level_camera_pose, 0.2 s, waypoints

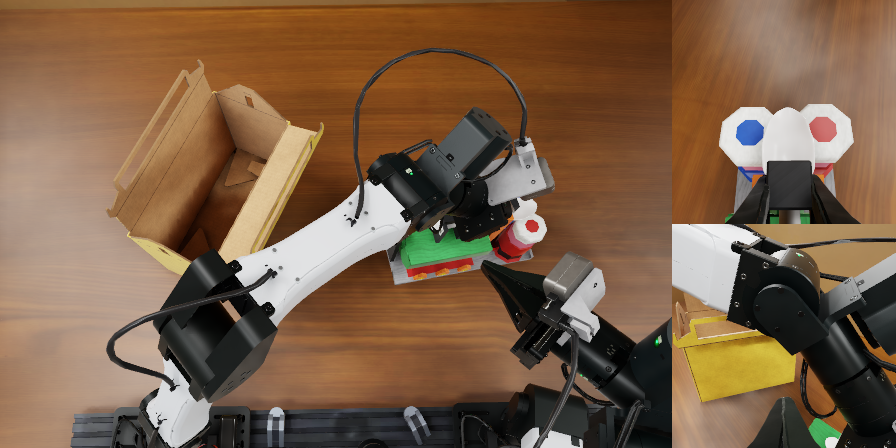R 161 579 137, -71 17 68, 69 -2 72, 0. L 230 741 270, 70 70 13, 21 -3 -98, 20. Camera 917, 0 95 31, 100 0 0
R540645284429517568569498572000 L558685318570570513521497402020

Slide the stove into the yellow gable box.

R540645284429516568569498573000 L556674318572567518526498403000
